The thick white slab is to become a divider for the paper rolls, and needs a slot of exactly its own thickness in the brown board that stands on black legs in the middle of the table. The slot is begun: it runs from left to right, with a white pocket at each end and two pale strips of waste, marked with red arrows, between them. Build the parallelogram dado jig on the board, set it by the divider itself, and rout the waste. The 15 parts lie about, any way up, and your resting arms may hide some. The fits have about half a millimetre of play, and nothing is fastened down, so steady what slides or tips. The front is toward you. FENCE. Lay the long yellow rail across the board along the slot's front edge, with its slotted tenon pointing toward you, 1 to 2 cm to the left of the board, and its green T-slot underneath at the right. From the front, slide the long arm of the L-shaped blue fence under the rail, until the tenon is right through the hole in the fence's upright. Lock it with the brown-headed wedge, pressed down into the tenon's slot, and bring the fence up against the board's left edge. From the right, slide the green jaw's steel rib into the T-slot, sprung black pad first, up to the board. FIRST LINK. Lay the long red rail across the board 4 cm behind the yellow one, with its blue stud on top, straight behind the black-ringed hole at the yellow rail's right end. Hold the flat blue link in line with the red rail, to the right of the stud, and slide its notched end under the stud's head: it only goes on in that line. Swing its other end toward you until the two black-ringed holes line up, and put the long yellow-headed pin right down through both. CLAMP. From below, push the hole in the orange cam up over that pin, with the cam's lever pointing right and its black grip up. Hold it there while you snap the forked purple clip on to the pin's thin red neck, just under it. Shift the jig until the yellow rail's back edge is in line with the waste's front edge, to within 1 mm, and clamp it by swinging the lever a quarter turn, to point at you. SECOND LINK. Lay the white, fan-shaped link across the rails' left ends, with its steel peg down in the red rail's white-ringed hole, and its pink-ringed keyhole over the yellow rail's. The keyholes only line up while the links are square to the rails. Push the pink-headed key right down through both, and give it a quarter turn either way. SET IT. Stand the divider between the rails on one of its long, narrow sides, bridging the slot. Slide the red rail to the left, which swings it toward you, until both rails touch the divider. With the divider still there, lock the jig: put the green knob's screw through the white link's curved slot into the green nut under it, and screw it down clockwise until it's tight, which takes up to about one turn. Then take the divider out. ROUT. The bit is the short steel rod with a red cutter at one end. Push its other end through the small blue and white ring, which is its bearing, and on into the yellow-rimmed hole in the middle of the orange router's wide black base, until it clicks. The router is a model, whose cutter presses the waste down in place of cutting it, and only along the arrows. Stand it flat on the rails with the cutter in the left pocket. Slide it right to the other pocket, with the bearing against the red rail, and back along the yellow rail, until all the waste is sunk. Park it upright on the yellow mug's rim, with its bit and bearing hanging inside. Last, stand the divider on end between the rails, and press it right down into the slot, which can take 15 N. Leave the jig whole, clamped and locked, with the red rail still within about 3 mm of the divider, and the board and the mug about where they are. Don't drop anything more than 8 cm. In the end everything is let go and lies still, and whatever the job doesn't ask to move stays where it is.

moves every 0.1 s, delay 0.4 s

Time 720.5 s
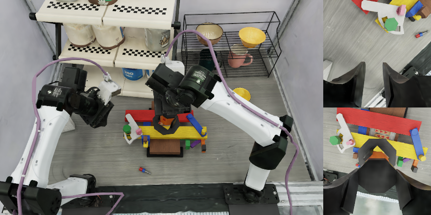C558 R507668352486583554598507516058 L451685348540586531562499422029

R564518505500495499490 L533508467509541530500
R563519500500494499490 L532509467512542529500
R560523495501494499490 L530516465514542529500
R559527491501493499490 L528523464515542529500
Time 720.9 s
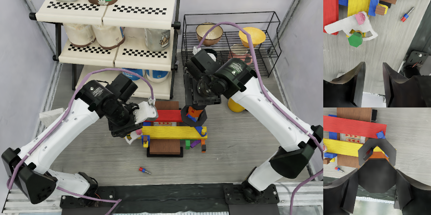C558 R532670359492584553599503511058 L469689337526596510518506402028

R553532487501493500490 L517542477512531526500
R547533486501493500490 L507559491508520524500
R534530488502492501490 L496570504505509519500
R523526491502491501490 L494572510503504515500
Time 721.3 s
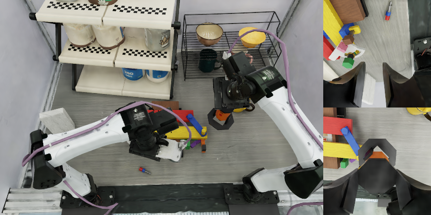C558 R556677359498586551600498507058 L483694322505599509467510406028

R508516499503490502490 L499561509503503507500
R498509505504491503490 L503550509503503502500
R492504509504492503490 L504531509504502499500
R491503509504494504490 L503517509504502499500
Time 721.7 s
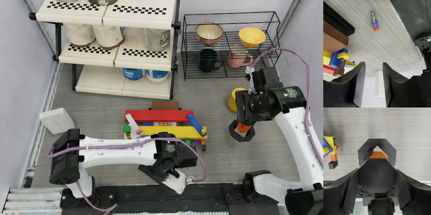C558 R575687352503588548600495503058 L486712315483598512446501416028

R493504507503495503490 L501507508504502500500
R493504506503495503490 L498503508504502502500
R494503505502496503490 L495503507504502504500
R496501504502498502490 L493502507503501504500
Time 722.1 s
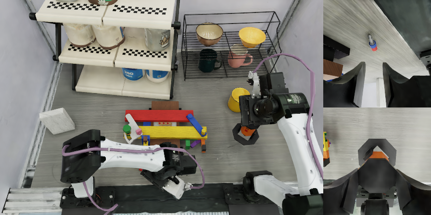C558 R578689351501587548600494507058 L486726315481597512445499417028

R498499503 L493502506503501504500
L494502504502501503500
L496501503
L498500502
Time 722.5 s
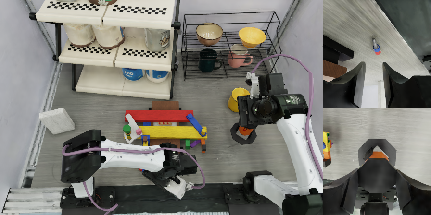C558 R576690352498587550599496511058 L487727316483598513444501417028

hold
hold
hold
hold
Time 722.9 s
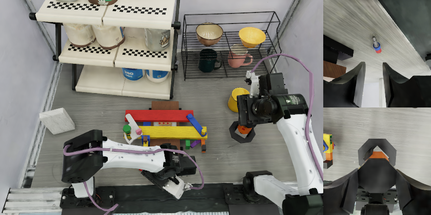C558 R576690352497586551599497512058 L486727317481597515443502418028

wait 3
L499508500500495501500
L499515500500492501500
L499516500500492501500
L501517499500491500500
L502516499501492499500
L502515499501493498500
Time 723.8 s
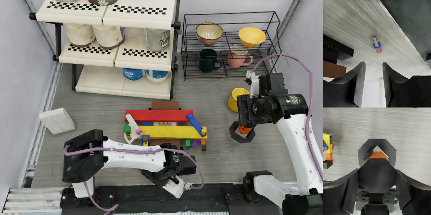C558 R576690352497586551599497512058 L486728317479597515444501417028

L502514498500494498500
L502512498500496498500
L503511498500497498500
L502512498500497498500
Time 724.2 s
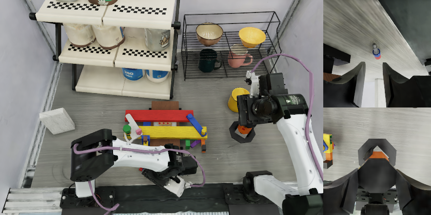C558 R576690352497586551599497512058 L485733318476596514449500414028

L502513498500498498500
L502511498500498498500
L503508498500498498500
L503505498500498498500
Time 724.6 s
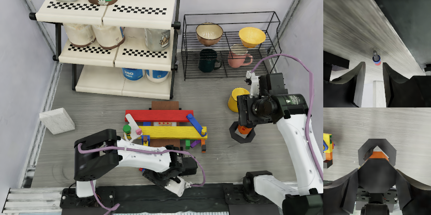C558 R576690352497586551599497512058 L485736318475596514451500413028

L502503498500498498500
L502503498
L501503498
L501502498
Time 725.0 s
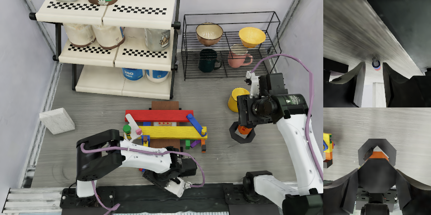C558 R576690352497586550599497512058 L485738318475596514451500413028

L500502498
hold
hold
hold
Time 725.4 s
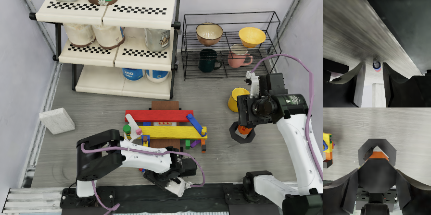C558 R576690352497586550599497512058 L485738318476596514452501412028

hold
hold
L500499500500500500472
L500499500500500500472
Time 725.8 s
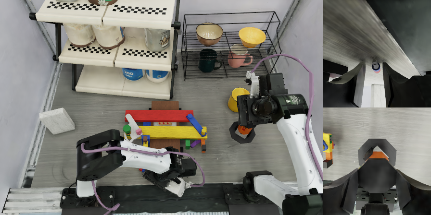C558 R576690352497586550599497512058 L485739318477596514453501412028

L500499500500500500483
L500499500500500500495
L500499500500500500495
L500499500500500500495
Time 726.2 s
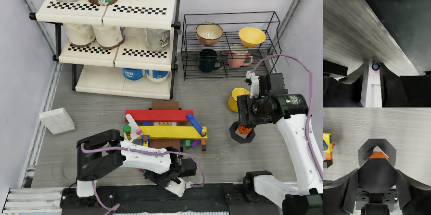C558 R576690352497586550599497512058 L485739318477596514453501412012

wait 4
L503486500500500497495
L505473500501501495495
L513464502504498488495
L522458504508496482495
L537461508514490471495
L547466509518486464495
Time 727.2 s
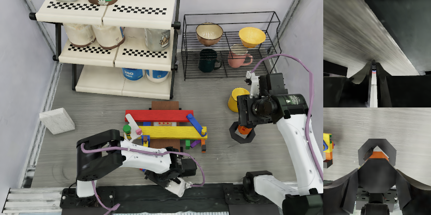C558 R576690352497586550599497512058 L485738317477596513453501412006

L557471509520481457495
L564475510520477453495
L564481509516475450495
L567484508514474447495
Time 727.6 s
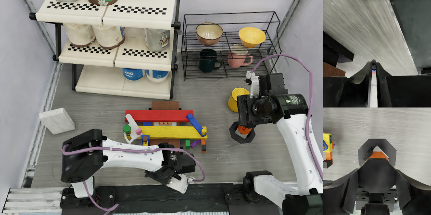C558 R576690352497586550599497512058 L489729318491598518459513410006

L563485507510475447495
L561482505508477448495
L558479504505478447495
L554477503503479446495
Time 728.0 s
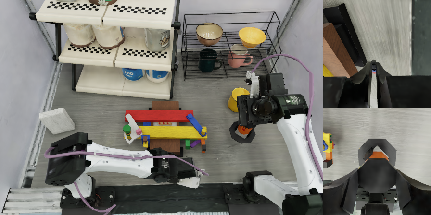C558 R576690352497586550599497512058 L503726319521591535484538409006

L547475502501481448495
L542473502500483450495
L537470501498484452495
L532469501497485454495
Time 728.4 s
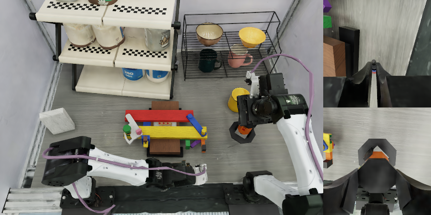C558 R576690352497586550599497512058 L513729319544577547517544412006

L526469500496486457495
L522469500496487460495
L517471500496489464495
L514473501496490467495
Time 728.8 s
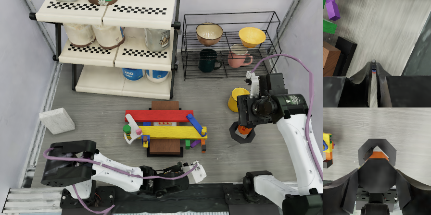C558 R576690352497586550599497512058 L519729318560559554542534416006

L512477501496491471495
L511480501497492473495
L511485501498494478495
L509488501499495482495
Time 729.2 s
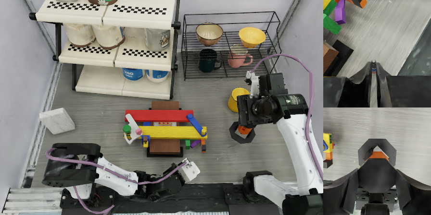C558 R576690352497586550599497512058 L522727317569543558557518419006

L509490502499496485495
L509491502500496486495
L508493502500497488495
L507495502500497489495
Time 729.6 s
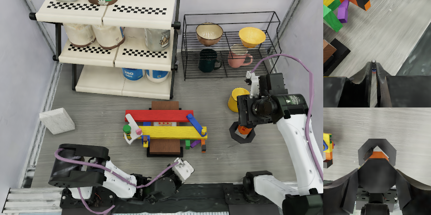C558 R576690352497586550599497512058 L522728317572535560562507422006

L504495501500498492495
L503495500500498493495
L502495500500498495495
L502495500500498495495
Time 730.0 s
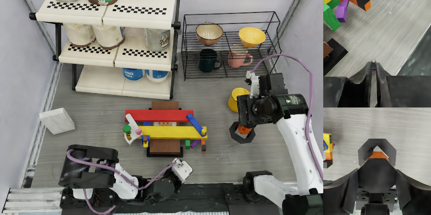C558 R576690352497586550599497512058 L524729317573531561564503423006

L502495500500498496495
L502495500500499496495
L502495500500499496495
L502495500500499496495
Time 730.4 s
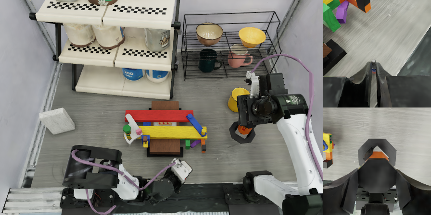C558 R576690352497586550599497512058 L524729318573529562564501423006

L502495500500499497495
L502495500
L501496501
L501496501
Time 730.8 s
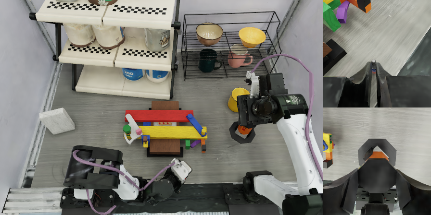C558 R576690352497586550599497512058 L524729318573528562565501424006

L501497501
L500498501
hold
hold
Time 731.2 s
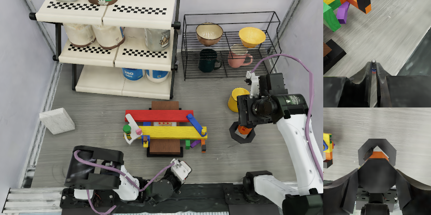C558 R576690352497586550599497512058 L524729317573527563565500424006

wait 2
L500499500
L500500500
L500501500
L500502500
L500502500
L500503500
L499504500
L499504500
L499504500
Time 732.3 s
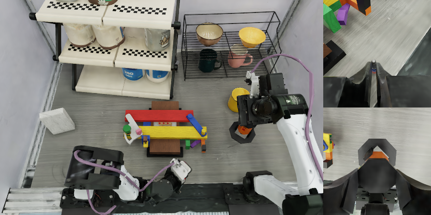C558 R576690352497586550599497512058 L525728317573526563565499424006

L499504500
L499504500
L500502500
hold
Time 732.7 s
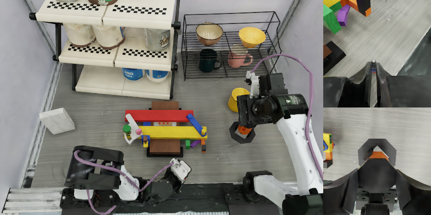C558 R576690352497586550599497512058 L525728317573526563565498424006

hold
hold
L500500500
L500501500
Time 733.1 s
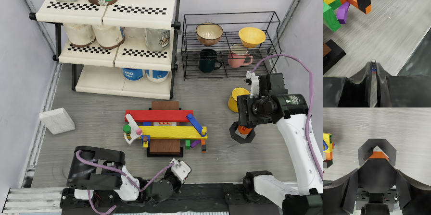C558 R576690352497586550599497512058 L525729318573526563565499424006

hold
L500502500
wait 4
L500501500500500500535
L500500500500500500535
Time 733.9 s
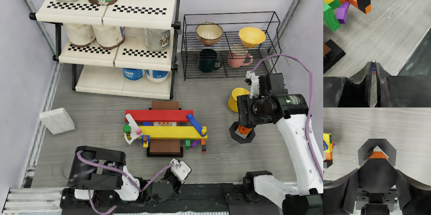C558 R576690352497586550599497512058 L525729318573526563565499424006

L500500500500500500529
hold
hold
hold
R499500500 L486483487499500497540
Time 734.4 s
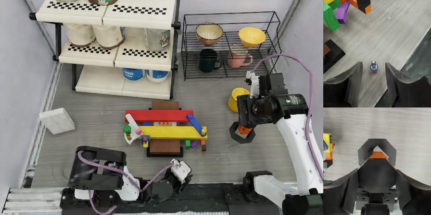C558 R576690352497586550599497512058 L525729318573526563565499424039

R498500500 L472467474499500494540
R483489498498499501490 L473467469500506506529
R467477497495499502490 L484472474501511519500
R449463492494498502490 L491495486500519536500
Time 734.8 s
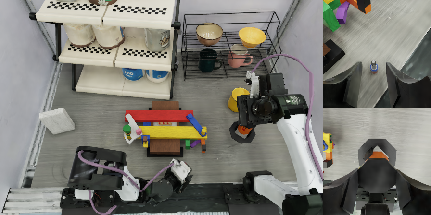C558 R576690352497586550599497512058 L524729317573526563565499424045

R440454487493500502490 L493515488499526548500
R438461476493503500490 L477524487485526549500
R440472466492506497490 L461525483472523547500
R444494458494507495490 L447518478458510537500
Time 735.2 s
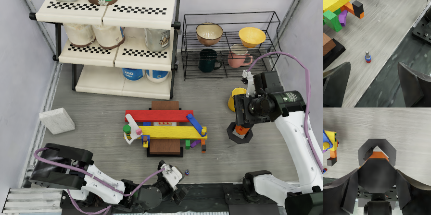C558 R570687352495588548599498514058 L520717308578526557560498420079

R448508455497508494490 L442508473449498527500
R455524455502508495490 L442501468446486520500
R460532457505508496490 L446493466445478515500
R470536464507508497490 L455484466446471511500
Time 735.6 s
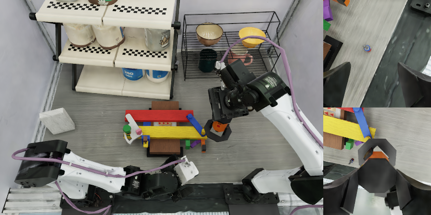C558 R546675346488589543597502523058 L518718308571560538544505410079

R475534472508508499490 L462477467447466509500
R482524484509508501490 L468473469449463508500
R487517490509507502490 L471470470450461508500
R492513495509505501490 L475468473451460508500
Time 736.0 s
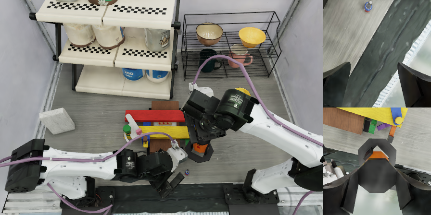C558 R530681329491591541597498526058 L504720304556582514558474423079

R495513496508503500490 L477467475452459509500
R499515498507502499490 L481466478452458509500
R501516501506502498490 L483466480452458509500
R503511504506502498490 L486468484452458509500
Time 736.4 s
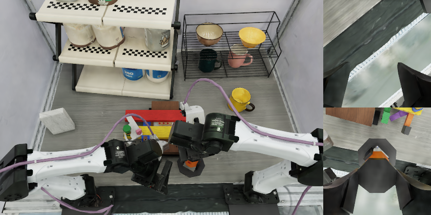C558 R523689321491589544597499523058 L495715298550587496581452466079

R503505505505501498490 L487471486451458509500
R503500505505501499490 L491482495452457508500
R504500504505500498490 L493494501452457506500
R506500504505500497490 L496520513466466502500
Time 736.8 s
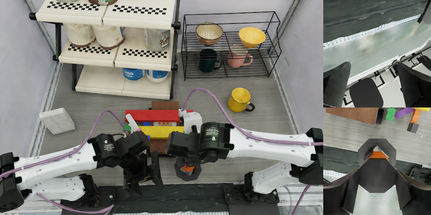C558 R522694318491588546598500521058 L490709296550585482586454522079

R507500504505500497490 L501538522481476496500
R507500504504500497490 L505539523495487492500
R506500502503500497490 L507533523503493489500
R505500501 L509512515504498489500
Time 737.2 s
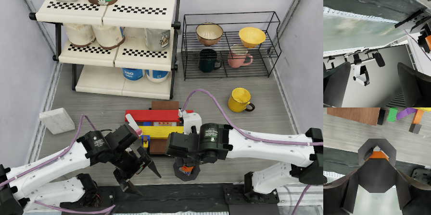C558 R521694319490588547598501520058 L488706298557578475566475571080

R504500500 L508499508503500491500
R504500500 L507491502502503492500
R503500500 L504492497500503495500
L501493495498503496500
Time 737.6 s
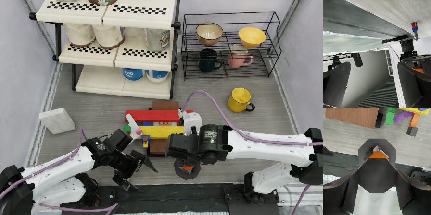C558 R521695320491586550598499520058 L487721305561577480550482584080

L500494494497503497500
L500495494497503498500
L499497495497502499500
L499498496
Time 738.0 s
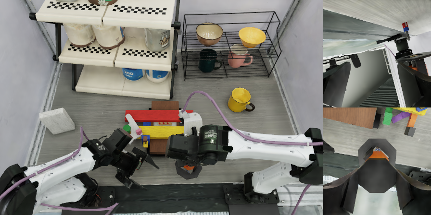C558 R522695320492586550598497520058 L489721308565574484549475584080

L499499498
hold
hold
hold
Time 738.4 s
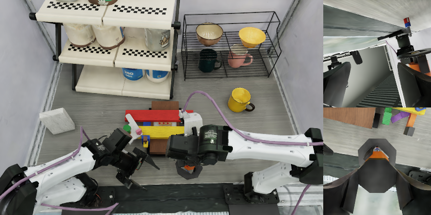C558 R522695320492586550598497520058 L489720307567572482550475583080

L501499502
L501498502
L501498502
L501498502
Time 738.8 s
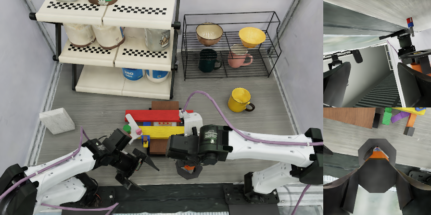C558 R522694320492586550598497520058 L488720306566572480551477583080

hold
hold
hold
hold
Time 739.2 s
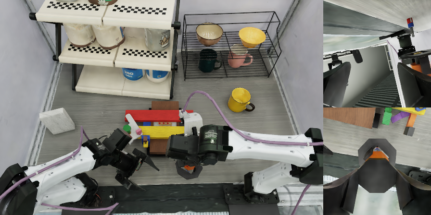C558 R522694320492586550598497520058 L488720306566572480550477583080

R499503499
R499506499
R499510499
R498513500
R496513500
R495512500
R494508500500500503490
